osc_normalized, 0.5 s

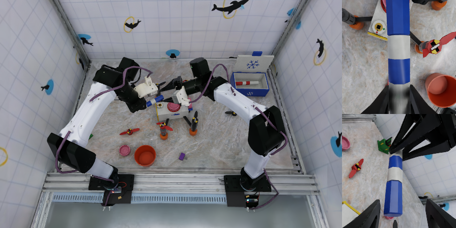R 306 63 260, -12 94 -31, 49 33 81, 47. L 265 152 246, 17 -30 -94, -86 -51 1, 20. Camera -172 14 950, 49 2 -87, 1 -100 -2

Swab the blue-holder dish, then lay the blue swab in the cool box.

[-0.032, 0.057, -0.022, -0.010, 0.030, 0.014, -0.03, 0.000, 0.000, 0.000, 0.000, 0.000, 0.000, 1.00]
